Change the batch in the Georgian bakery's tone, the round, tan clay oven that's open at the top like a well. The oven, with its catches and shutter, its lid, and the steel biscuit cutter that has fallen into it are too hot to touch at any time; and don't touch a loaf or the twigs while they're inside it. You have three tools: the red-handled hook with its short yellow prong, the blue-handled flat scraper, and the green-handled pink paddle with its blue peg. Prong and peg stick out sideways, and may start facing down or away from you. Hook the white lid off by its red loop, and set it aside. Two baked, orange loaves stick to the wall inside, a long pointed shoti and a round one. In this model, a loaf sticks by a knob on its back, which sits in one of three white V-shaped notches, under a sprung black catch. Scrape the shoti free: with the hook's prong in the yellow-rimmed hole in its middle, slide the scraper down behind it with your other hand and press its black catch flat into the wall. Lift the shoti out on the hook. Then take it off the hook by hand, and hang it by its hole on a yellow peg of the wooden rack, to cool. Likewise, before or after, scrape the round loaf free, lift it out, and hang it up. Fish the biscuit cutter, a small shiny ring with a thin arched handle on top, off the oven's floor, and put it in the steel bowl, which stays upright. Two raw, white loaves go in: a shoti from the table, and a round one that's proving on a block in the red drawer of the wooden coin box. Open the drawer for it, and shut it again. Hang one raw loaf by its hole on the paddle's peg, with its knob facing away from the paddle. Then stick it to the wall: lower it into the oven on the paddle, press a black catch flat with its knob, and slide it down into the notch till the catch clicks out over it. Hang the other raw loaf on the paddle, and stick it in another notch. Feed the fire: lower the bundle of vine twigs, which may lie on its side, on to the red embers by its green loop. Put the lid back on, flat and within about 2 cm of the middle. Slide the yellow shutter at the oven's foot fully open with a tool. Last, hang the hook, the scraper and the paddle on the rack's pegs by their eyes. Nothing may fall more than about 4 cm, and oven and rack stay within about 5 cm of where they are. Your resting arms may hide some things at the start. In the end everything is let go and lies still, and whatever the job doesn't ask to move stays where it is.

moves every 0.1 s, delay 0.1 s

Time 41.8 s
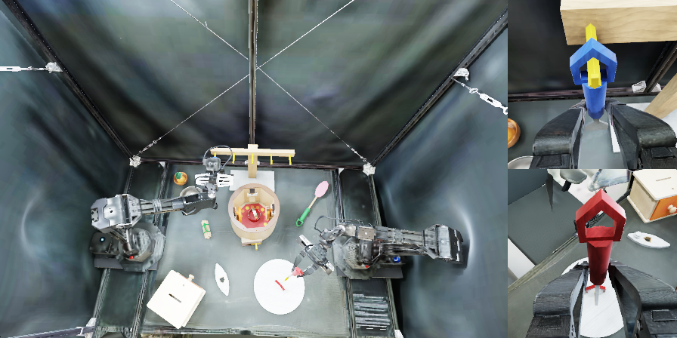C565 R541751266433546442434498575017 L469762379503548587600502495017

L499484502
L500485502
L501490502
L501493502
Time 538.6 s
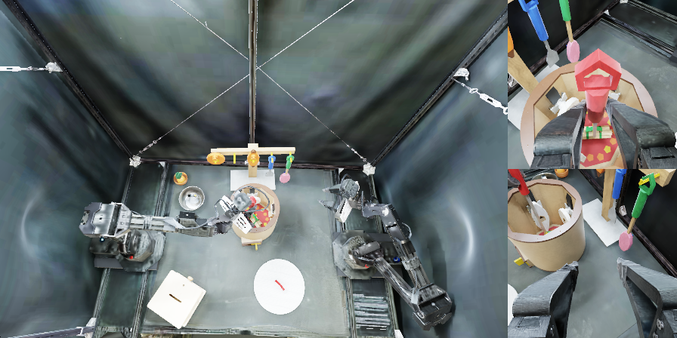C565 R567736334427552545552498585038 L508748331565553555563502423017

R495504499496499502500 L498486503501499497490
R496504500496500501500 L498485503501499497490
R496504500497499501500 L498485503501500497490
R496503500497499501500 L498485503501500497490
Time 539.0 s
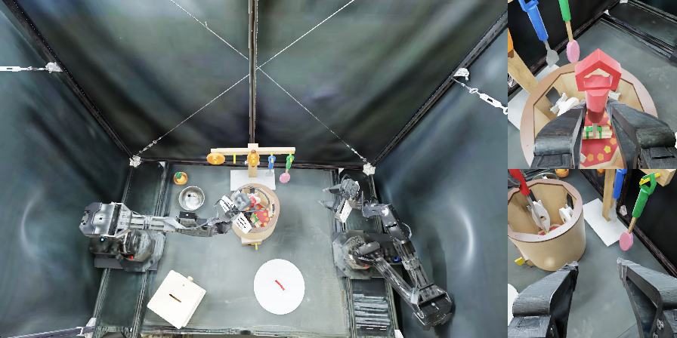C565 R568736334427552545552499585038 L508748331565553555563502423017

R495503500497499502500 L498485503501499497490
R495503499497499502500 L497485503501499497490
R496503499496499501500 L497485503501499497490
R496503499496499501500 L497485503501499497490
R496503499497499502500 L497485503501499497490
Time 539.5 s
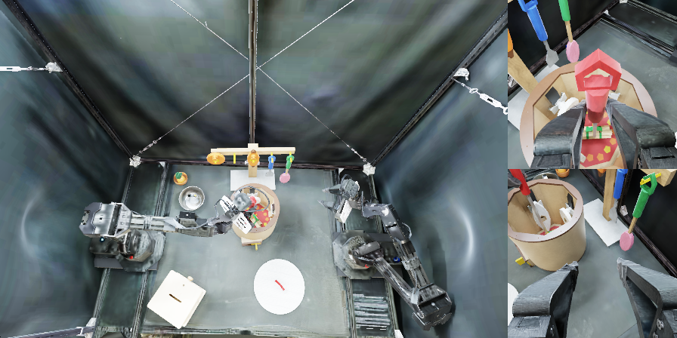C565 R567737333427552544551499586038 L508748331565553555563502423017

R495502501497500502500 L497485503501499497490
R496503501497500502500 L497485503501499497490
R496503500497500502500 L497485504501499497490
R496503500497499501500 L498485503501500497490
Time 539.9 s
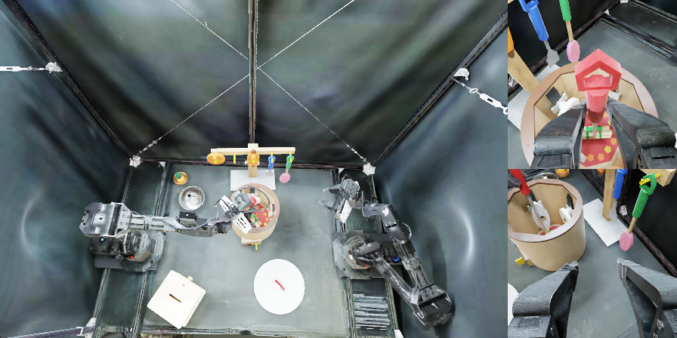C565 R567736333427552545552499586038 L507747331565552555564502423017

R496503499497499501500 L499489502
R496503499497499501500 L499490502
R495503499497499502500 L499490502
R495503499497499502500 L499490502
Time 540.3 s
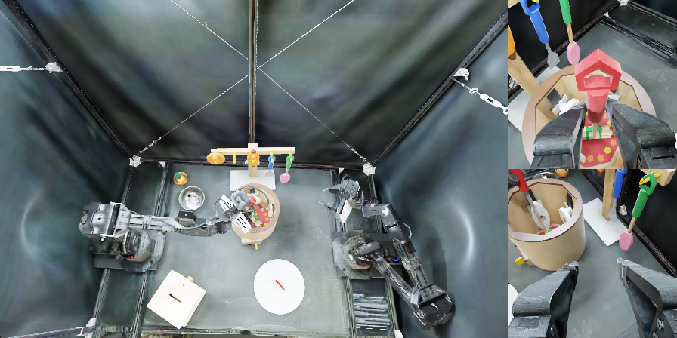C565 R567736333427552545552499585038 L508747331566552555563502423017

R496503499497499502500 L498503502501500500490
R496503500496500501500 L497511502
R496504499496499501500 L496514502
R495503499497499502500 L496517502
R495503500497499502500 L497516502
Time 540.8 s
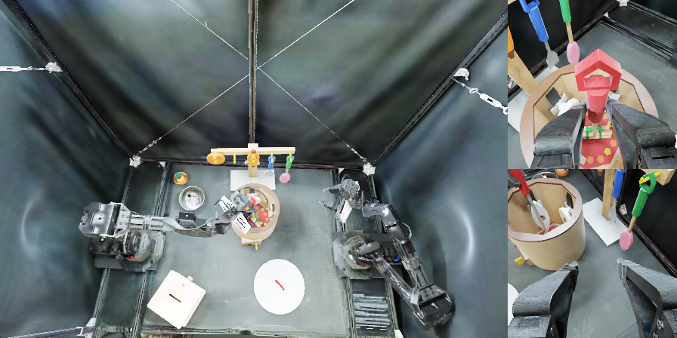C565 R567736333427552545552499585038 L507749331566551555563502423017

R495503500497499502500 L497516502
R496503499497499501500 L497515502
R496504500497500501500 L497511502
R496503500497499501500 L497511502
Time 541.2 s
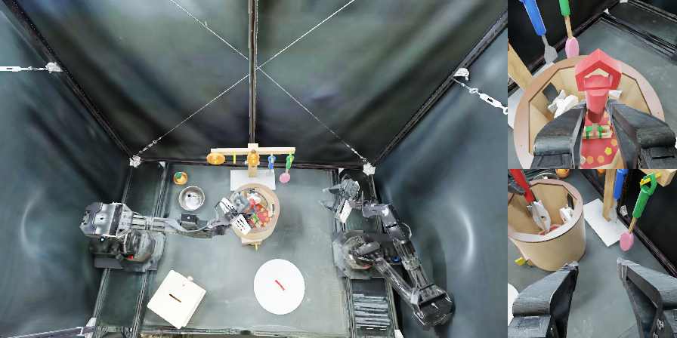C565 R568736334427552545552499585038 L508753331566551555563502422017

R495503499497499502500 L497511502
R495503499497499502500 L496510502
R495503499496499502500 L496507502
R496503499497499501500 L497505502
